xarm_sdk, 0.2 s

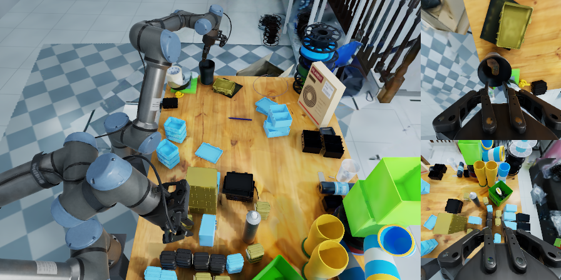R 369 -330 428, 48 -2 -88, -3 -100 1, 24. L 397 841 172, -22 4 -98, -20 -98 0, 36. Camera 426 -635 1159, 0 64 -77, 100 0 0
right.set_servo_cartesian([368.8, -329.9, 428.5, 179.5, -28.9, -1.2])
right.set_gripper_position(237)
left.set_servo_cartesian([396.7, 841.3, 172.2, 179.9, 12.7, -11.3])
left.set_gripper_position(352)

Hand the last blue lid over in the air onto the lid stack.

right.set_gripper_position(232)
left.set_servo_cartesian([397.4, 841.2, 178.0, 180.2, 12.7, -11.2])
left.set_gripper_position(350)
